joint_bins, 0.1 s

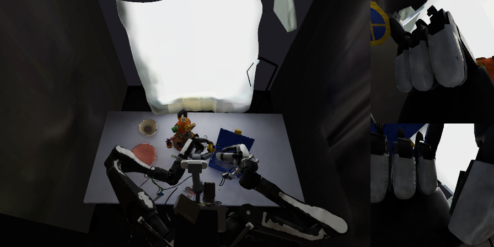R joints -2 -19 7 123 67 -102, 304 -134 255, 55 81 -22, -66 57 49, 40, tips 32 107 76, 35 41 81, 22 77 10, 38 76 -3, 52 74 -17. L joints 51 -83 47 -29 -82 20, 332 -81 241, -5 -81 59, 100 -4 4, 40, tips 32 -101 75, 33 -35 78, 21 -71 12, 36 -70 -1, 51 -70 -13. Camera -127 9 1200, 53 3 -85, 4 -100 -2

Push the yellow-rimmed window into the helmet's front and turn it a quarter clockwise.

128 128 128 128 128 128 127 128 128 128 128 128 128 128 128 128 128 128 128 128 128 128 129 126 132 129 129 111 0 128 128 128 128 128 128 128 128 128 128 128 128 128 128 128
